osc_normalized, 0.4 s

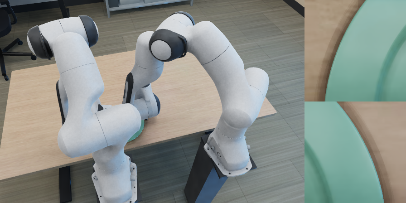R 306 66 19, 0 7 -100, -1 -100 -7, 50. L 306 278 19, 1 -8 -100, -1 -100 8, 50. Camera -409 204 1072, 60 -17 -78, -27 -96 1

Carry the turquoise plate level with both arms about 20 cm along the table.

[-0.002, -0.048, 0.417, 0.000, 0.000, 0.000, -0.29, -0.003, 0.049, 0.419, 0.000, 0.000, 0.000, -0.30]
